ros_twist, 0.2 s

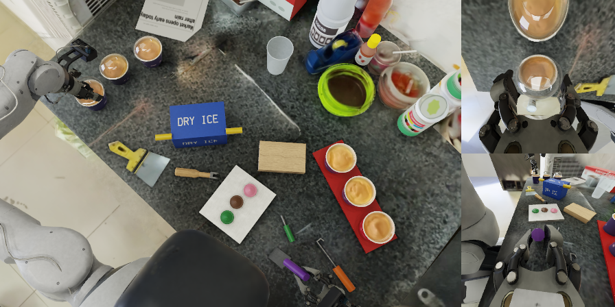R 255 -177 132, 16 98 -14, 99 -16 1, 22. L 355 615 90, 31 0 -95, -1 -100 0, 86. Camera 182 -13 1174, 22 15 -97, 56 -83 0

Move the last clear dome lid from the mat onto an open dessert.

right_twist: {linear: {x: 0.000, y: 0.000, z: 0.000}, angular: {x: 0.00, y: 0.00, z: 0.00}}
right_gripper: {position: 0.015}
left_twist: {linear: {x: -0.005, y: 0.010, z: -0.010}, angular: {x: 0.00, y: 0.00, z: 0.00}}
left_gripper: {position: 0.080}
